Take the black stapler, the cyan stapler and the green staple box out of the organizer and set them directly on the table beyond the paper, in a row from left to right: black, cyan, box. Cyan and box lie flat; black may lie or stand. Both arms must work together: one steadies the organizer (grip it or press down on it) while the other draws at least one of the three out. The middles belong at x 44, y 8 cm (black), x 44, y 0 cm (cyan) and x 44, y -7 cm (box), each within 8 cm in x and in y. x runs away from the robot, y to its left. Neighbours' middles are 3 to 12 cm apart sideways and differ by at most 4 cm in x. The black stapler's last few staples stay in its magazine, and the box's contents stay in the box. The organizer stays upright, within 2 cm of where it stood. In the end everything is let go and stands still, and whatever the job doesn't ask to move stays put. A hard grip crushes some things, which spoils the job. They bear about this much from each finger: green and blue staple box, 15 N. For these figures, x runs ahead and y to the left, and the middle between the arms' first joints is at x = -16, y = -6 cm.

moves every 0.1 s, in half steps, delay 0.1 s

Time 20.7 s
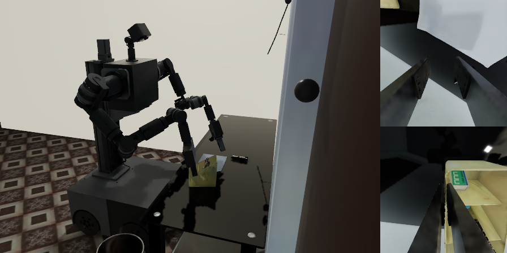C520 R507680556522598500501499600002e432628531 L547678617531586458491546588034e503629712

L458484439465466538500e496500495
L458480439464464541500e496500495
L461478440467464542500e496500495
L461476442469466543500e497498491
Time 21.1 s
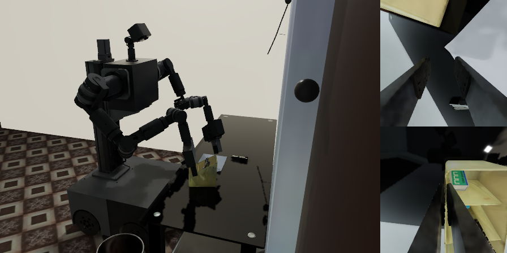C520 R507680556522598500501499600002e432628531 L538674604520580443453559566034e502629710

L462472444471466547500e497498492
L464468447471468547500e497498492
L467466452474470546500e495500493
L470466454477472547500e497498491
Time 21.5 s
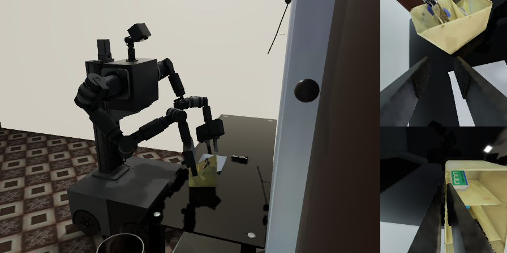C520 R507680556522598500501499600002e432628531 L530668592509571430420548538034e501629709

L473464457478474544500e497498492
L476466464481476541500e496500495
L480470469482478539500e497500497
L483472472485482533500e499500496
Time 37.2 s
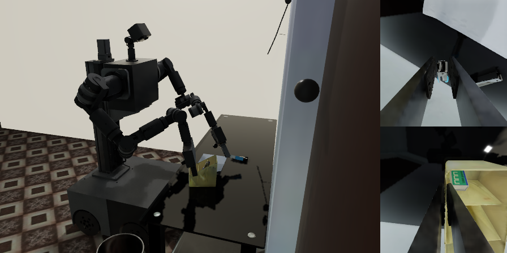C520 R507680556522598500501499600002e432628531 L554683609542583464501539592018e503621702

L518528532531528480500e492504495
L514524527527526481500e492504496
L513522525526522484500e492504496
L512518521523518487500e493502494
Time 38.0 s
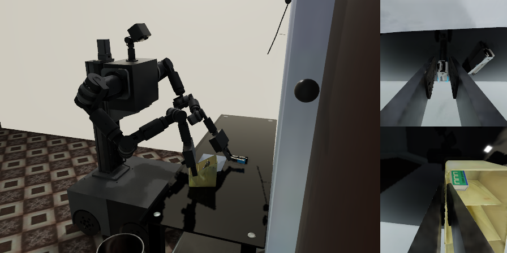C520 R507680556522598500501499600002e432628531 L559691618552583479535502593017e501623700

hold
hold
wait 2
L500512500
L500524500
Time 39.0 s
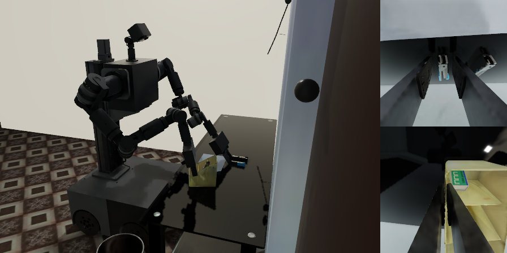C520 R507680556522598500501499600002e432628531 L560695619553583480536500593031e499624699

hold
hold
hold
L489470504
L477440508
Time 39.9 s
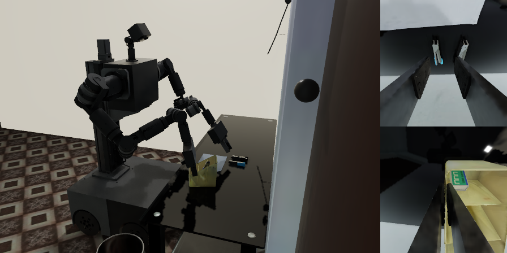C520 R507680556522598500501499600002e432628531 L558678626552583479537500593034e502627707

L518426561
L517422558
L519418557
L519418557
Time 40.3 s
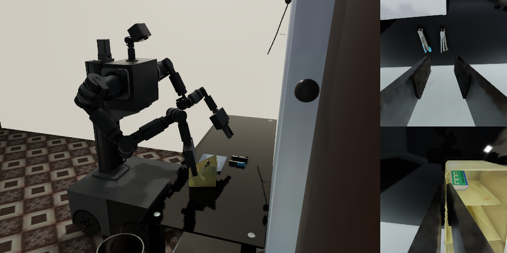C520 R507680556522598500501499600002e432628531 L562661639552583479536500593034e506627714

L517418558
L517420558
L512454532
L505486509
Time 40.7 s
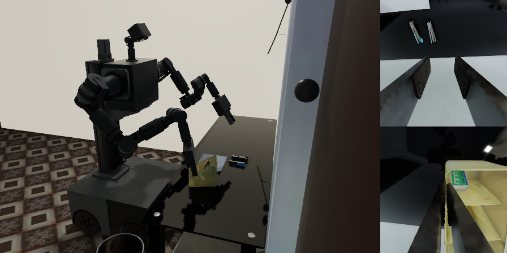C520 R507680556522598500501499600002e432628531 L565645650553583480536500593034e511623718

hold
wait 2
R500500500502500499514
R500500500502500499514
R500502500500500500505
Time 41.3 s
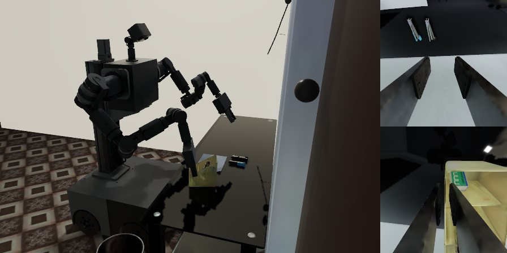C520 R507681556522598501501499600013e432628531 L566644651553583480536500593034e512622718

hold
hold
hold
R494492502500500500520
R488484502500500500520
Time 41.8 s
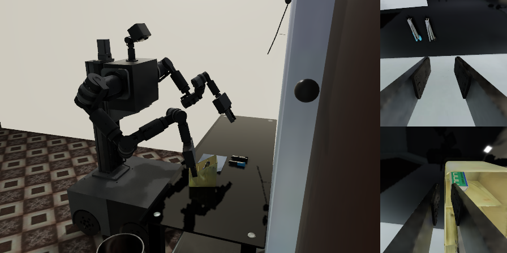C520 R506680557522598501501499600023e432628532 L566644651553583480536500593034e512622718

R490466519492502501506
R495452534483504500500
R501446542478504499500
R497448539479504501500
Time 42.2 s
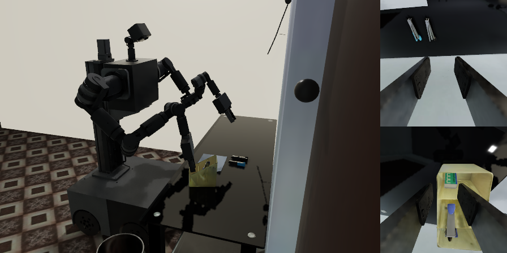C520 R504673561521598492504507600035e436627535 L566644651553583480536500593034e512622718

R500468523489502500500
R501490508
hold
hold
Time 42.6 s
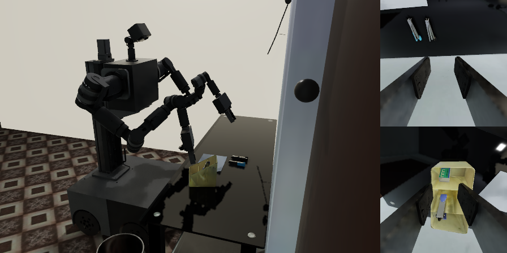C520 R504667566521597486505514599035e441624540 L566644651553583480536500593034e512622718

hold
R505530496494502500500e496506508
R508586493481504501500e489520521
R506596493479504501500e487524524
R501548497492500501500e492512514
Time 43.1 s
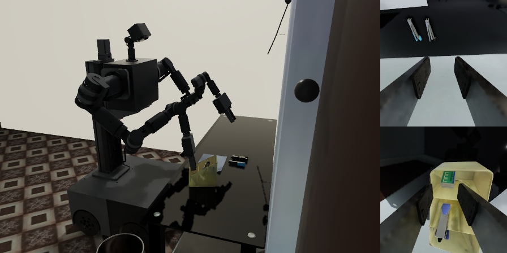C520 R505678564520595476507523597035e440626542 L566644651553583480536500593034e512622718

R500508500
hold
hold
hold
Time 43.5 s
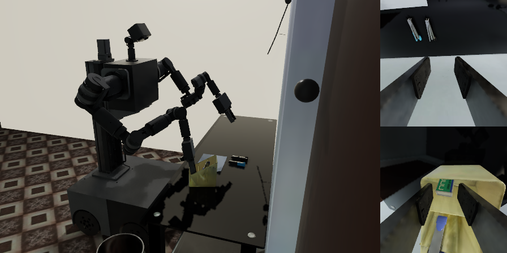C520 R505682564520595475507524597035e439627544 L566644651553583480536500593034e512622718

R502502499
hold
R502504499
R501504497
R501504497500498500500
R501506497
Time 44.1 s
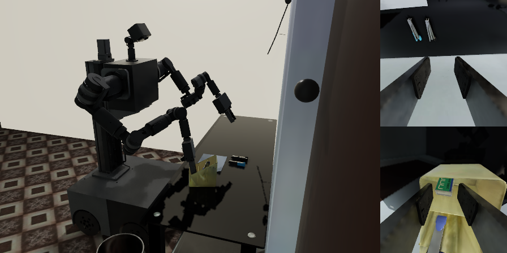C520 R506682564520595475507524597035e439627544 L566644651553583480536500593034e512622718

R501506497
R501504497
R501504497500498500500
R501506497
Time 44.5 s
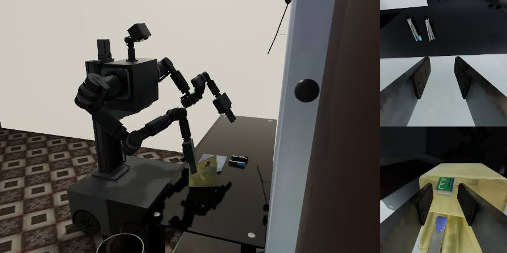C520 R506683564520595475506524597035e438628543 L566644651553583480536500593034e512622718

R501506497
R501504497
R502502499
R502504499504498500500
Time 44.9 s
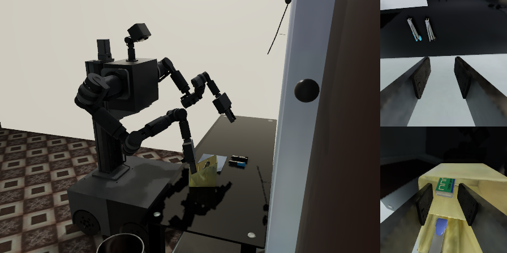C520 R506684563521595476505524597035e438628543 L566644651553583480536500593034e512622718

R501506497508496499500
R499506498510498498500
R499506498511498500500
R499506498509498501500
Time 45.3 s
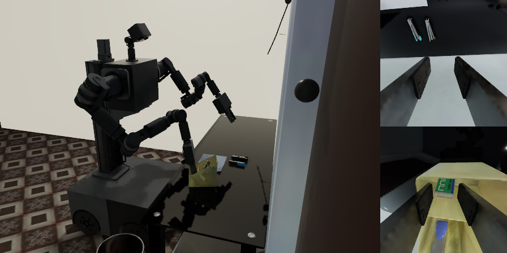C520 R506685563522596481504519598035e436629541 L566644651553583480536500593034e512622718

hold
hold
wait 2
R500502500504500500500
R498504501506500500500
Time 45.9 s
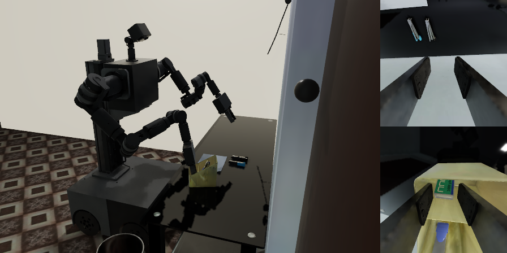C520 R506685563521596484503515599035e435629539 L566644651553583480536500593034e512622718

R498506501
R500506500504500500500
R500506500506500500500
R500504500506500500500
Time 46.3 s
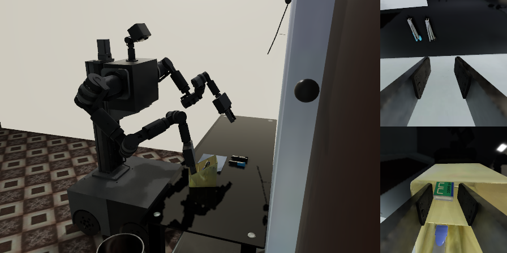C520 R506686563522597488503512599035e434629538 L566644651553583480536500593034e512622718

R498506501506500500500
R498506501506500500500
R498504501
R500504500504500500500
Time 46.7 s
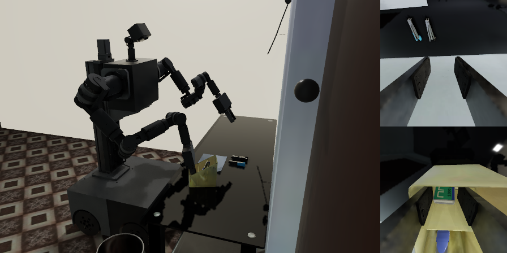C520 R506688563522597491503508600035e433630537 L566644651553583480536500593034e512622718

R500504500506500500500
R500504500506500500500
R500504500
R500502500503500501492
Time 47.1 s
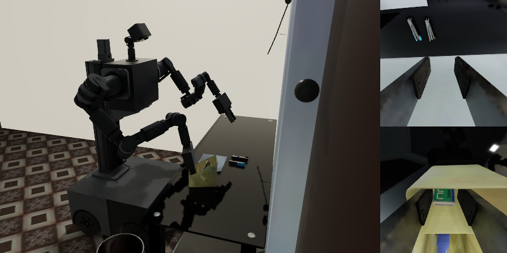C520 R506688563522597494503505600035e432630536 L566644651553583480536500593034e512622718

R498500501503500501492
hold
hold
hold
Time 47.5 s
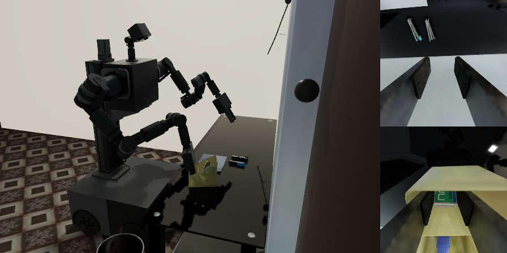C520 R506689563521598495503504600030e432630536 L566644651553583480536500593034e512622718

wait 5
R499486503
R498472505
R494436513
R495404521
R504398539504490492500
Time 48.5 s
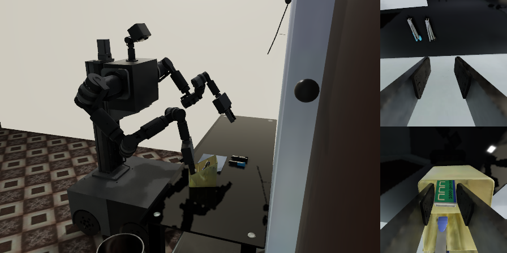C520 R504679564521598496503504600030e434628536 L566644651553583480536500593034e512622718

R509404554508480488500
R510406560510478488500
R510406560510478488500
R510406560510478488500
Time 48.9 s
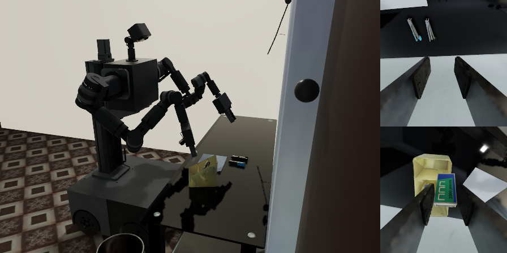C520 R506658575528596505490498599030e441623538 L566644651553583480536500593034e512622718

R510404560510478486500
R510404560510478486500e532472529
R510406560510478488500e533468532
R505446537506486493500
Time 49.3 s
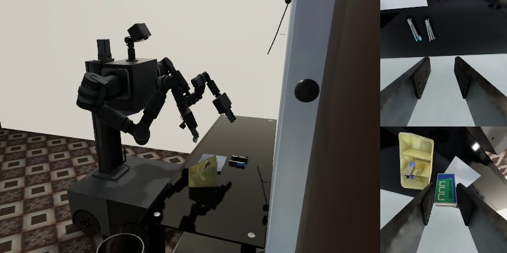C520 R508638588536592517473493596030e447616542 L566644651553583480536500593034e512622718

R501484508
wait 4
R501502502e500502500
R505508507497496499500e501500502
R509514512493488498500e501500504
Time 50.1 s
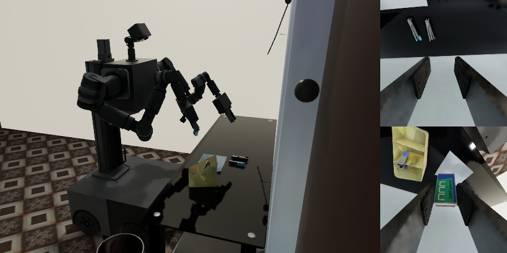C520 R508633592537591520468492594030e449614544 L566644651553583480536500593034e512622718

R513520519490482497500e503498508
R517526523488478496500e503498509
R520534525483474495500e504498511
R523542528481470494500e505496513
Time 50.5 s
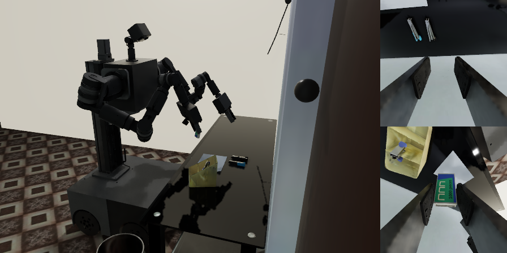C520 R511639595536592517454501589030e450613545 L566644651553583480536500593034e512622718

R526546531478464493500e506496515
R528552530476460492500e507496519
R529556528474458493500e505496519
R531562525469456492500e506494521
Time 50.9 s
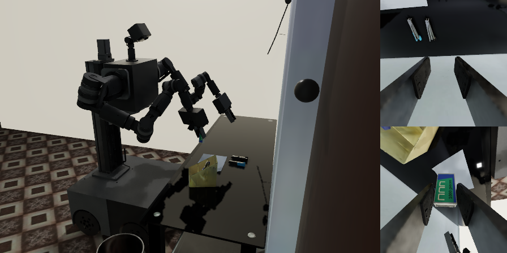C520 R516647601537592513435516574030e451613548 L566644651553583480536500593034e512622718

R532564524467454491500e506494523
R535564519467450491500e505496524
R537566514464448490500e505496524
R539564507462448489500e505496526
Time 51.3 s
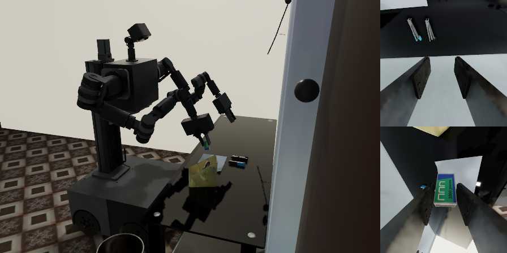C520 R524663606541591503414537535030e452611553 L566644651553583480536500593034e512622718

R538560505460448491500e503498526
R539560501459446492500e504496528
R540554498458444490500e503498525
R540546494458446490500e502500523
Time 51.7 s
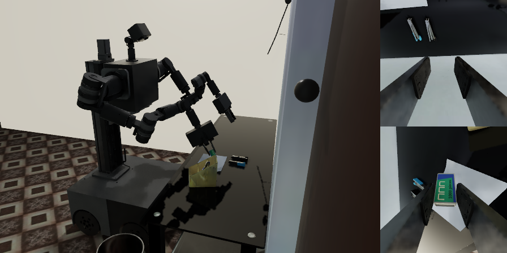C520 R533676606548588493413547485030e453611559 L566644651553583480536500593034e512622718

R542542493456446491500e501500525
R541536491457448493500e501500525
R540530492457450493500e500500523
R537524491459452492500e499500522
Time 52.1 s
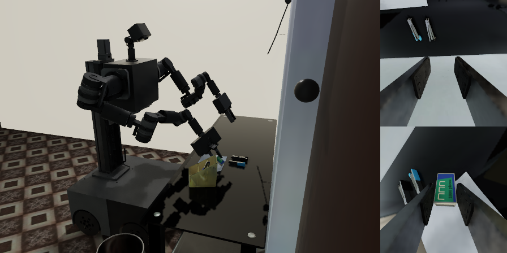C520 R540684605556582487429540443030e453611563 L566644651553583480536500593034e512622718

R536518493461456493500e499500520
R533514492462460495500e499500522
R530510495466462495500e498500518
R528506496471468496500e499502513
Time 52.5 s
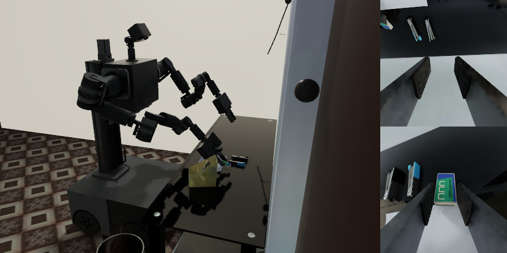C520 R549688603566574484458518411030e453611568 L566644651553583480536500593034e512622718

R523502498473474497500e499502513
R516500498480480497500e499500509
R513500500486484497500e500500504
R508502499491490499500e499500503
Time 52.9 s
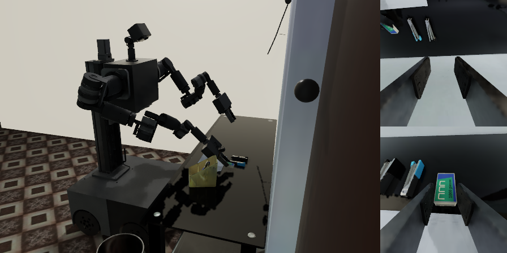C520 R553689603571569484476503403030e453611571 L566644651553583480536500593034e512622718

Re500500504
hold
hold
hold
